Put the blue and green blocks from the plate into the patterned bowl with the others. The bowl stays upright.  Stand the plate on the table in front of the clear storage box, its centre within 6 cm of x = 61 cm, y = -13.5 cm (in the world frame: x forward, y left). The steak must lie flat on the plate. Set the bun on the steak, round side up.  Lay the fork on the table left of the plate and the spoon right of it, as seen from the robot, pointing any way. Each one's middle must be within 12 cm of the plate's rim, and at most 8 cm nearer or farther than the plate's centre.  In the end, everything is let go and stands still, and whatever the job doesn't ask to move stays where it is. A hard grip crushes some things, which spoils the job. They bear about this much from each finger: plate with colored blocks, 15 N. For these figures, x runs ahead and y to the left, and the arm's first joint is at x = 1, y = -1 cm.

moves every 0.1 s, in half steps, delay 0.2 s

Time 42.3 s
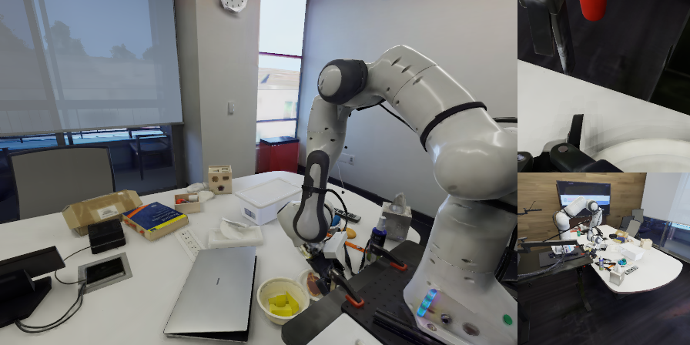C521 R570667402559572464447501415088e557504415

R462492515513492522500
R463492517513492522500
R469492522513492524500
R470492526513492524500
R472492531515494524500
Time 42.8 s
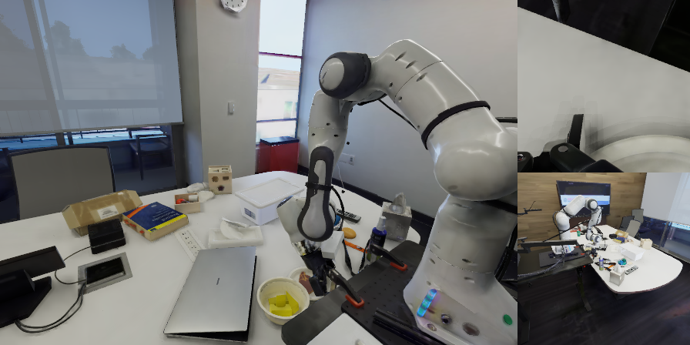C521 R562668405549583472451500413088e557501413

R474492531515496524500
R474492531513496522500
R476492531512498518500
R476492531510498513500
R478494533507498509500
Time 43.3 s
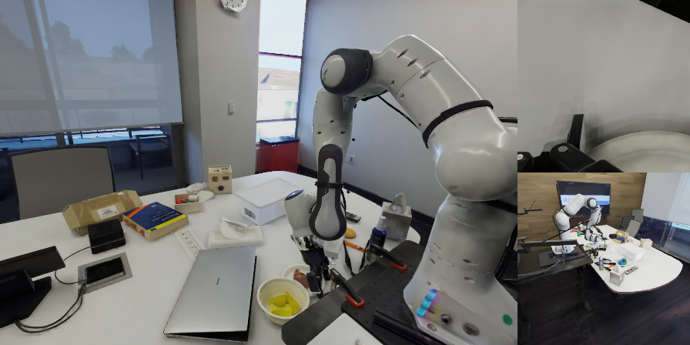C521 R556669410535592481454499411088e557498412

R478494533505500507500
R475496537505500505500
R473498539505504505500
R471500539505510505500
R469502536503514504500
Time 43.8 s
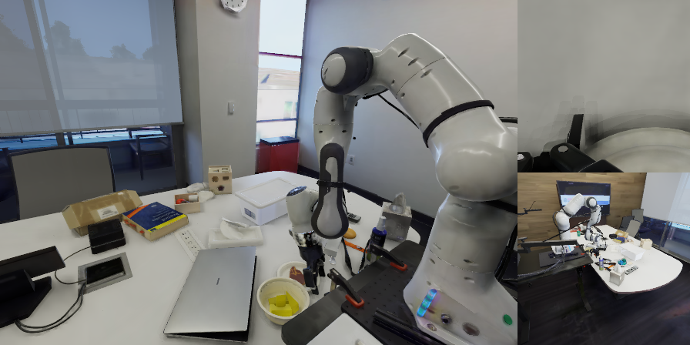C521 R552668414529594485454500411088e557497412

R467502534501516504500
R468504530499518504500
R470506528500520502500
R472506527498520500500
R473508525496518498500
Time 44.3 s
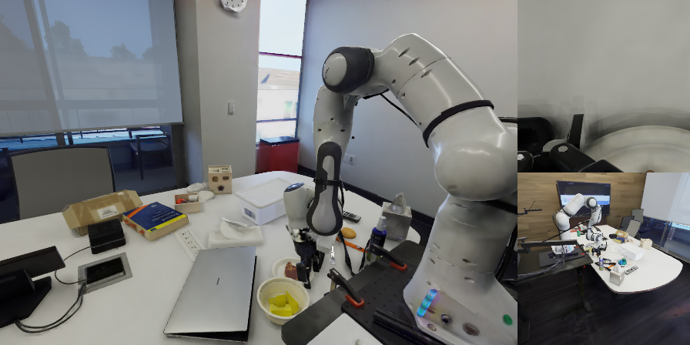C521 R547668419525596486449501414088e558497412

R475510523496518498500
R477512523496516498500
R479512521495516495500
R479514520495516495500
R479510521495516495500
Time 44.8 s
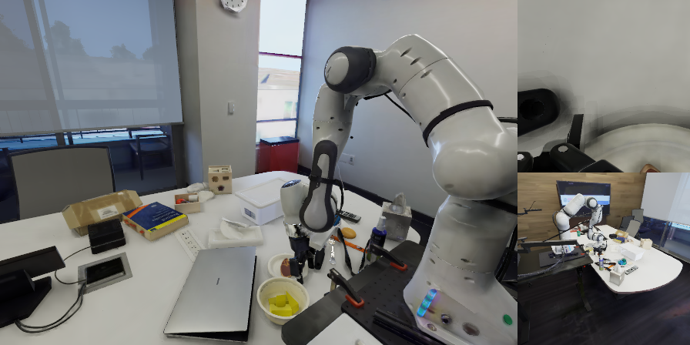C521 R543667423523596485442501419088e560498413

R477508521494516497500
R484508516494514497500
R491508511494510497500
R496508503495508495500
R498508502493506495500
